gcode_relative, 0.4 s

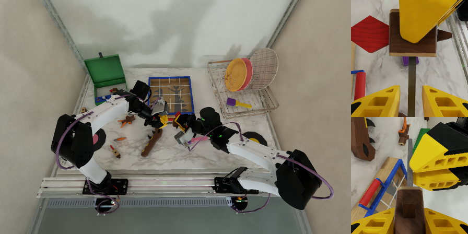R 254 -31 176, 46 78 -42, 18 38 91, 22. L 261 29 162, -17 -78 -60, -98 10 14, 21. Camera -116 -2 854, 51 -2 -86, -1 -100 2

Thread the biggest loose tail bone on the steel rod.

T1 G91 G1 X-0.2 Y0.8 Z1.5 A0.4 B-0.4 C0.0 S0.0
T2 G91 G1 X-7.2 Y46.7 Z-10.9 A7.0 B5.3 C18.9 S27.9
